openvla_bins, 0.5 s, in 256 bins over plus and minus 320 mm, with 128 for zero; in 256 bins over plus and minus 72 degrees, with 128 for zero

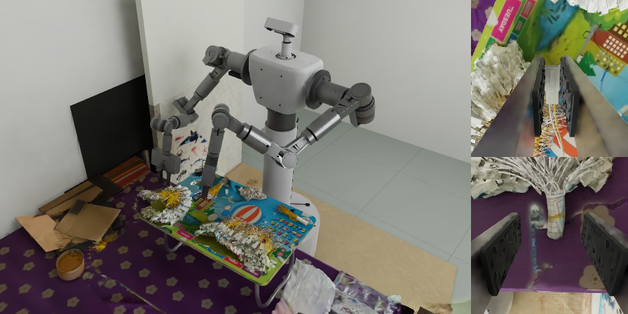R -376 138 2239, -13 91 40, -80 -34 50, 45. L -118 140 1642, -21 85 49, 7 -48 87, 10. Camera 1466, 0 -83 -56

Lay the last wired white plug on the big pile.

128 128 128 128 128 128 118 141 163 105 138 68 86 0
